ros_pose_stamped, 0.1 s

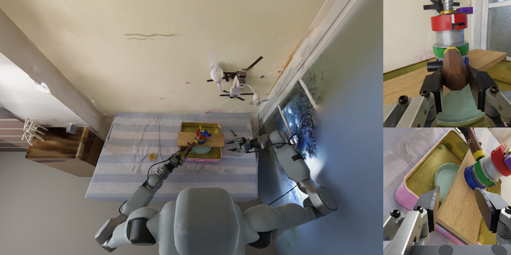R 437 -188 174, 7 86 -51, 75 29 60, 43. L 437 63 125, 71 -70 0, -70 -71 -1, 26. Camera 36 25 1293, 43 1 -90, 0 -100 -1
right_pose: {position: {x: 0.4366, y: -0.1882, z: 0.1742}, orientation: {x: -0.373, y: -0.785, z: -0.462, w: 0.175}}
right_gripper: {position: 0.0430}
left_pose: {position: {x: 0.4370, y: 0.0630, z: 0.1246}, orientation: {x: 0.651, y: -0.272, z: 0.657, w: 0.265}}
left_gripper: {position: 0.0258}

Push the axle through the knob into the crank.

right_pose: {position: {x: 0.4354, y: -0.2013, z: 0.1641}, orientation: {x: -0.308, y: -0.852, z: -0.414, w: 0.086}}
right_gripper: {position: 0.0440}
left_pose: {position: {x: 0.4371, y: 0.0632, z: 0.1246}, orientation: {x: 0.651, y: -0.273, z: 0.657, w: 0.266}}
left_gripper: {position: 0.0125}
